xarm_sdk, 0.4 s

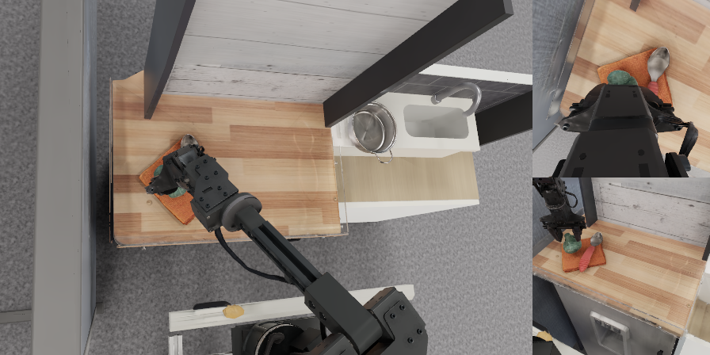R 274 155 57, 16 8 -98, 42 -91 0, 37. Camera 146 251 716, 18 -34 -92, -5 -94 34
arm.set_servo_cartesian([274.1, 155.3, 56.6, -179.8, -10.5, 24.7])
arm.set_gripper_position(613)

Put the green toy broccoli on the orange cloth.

arm.set_servo_cartesian([273.5, 146.4, 108.1, -179.3, -11.0, 25.3])
arm.set_gripper_position(671)
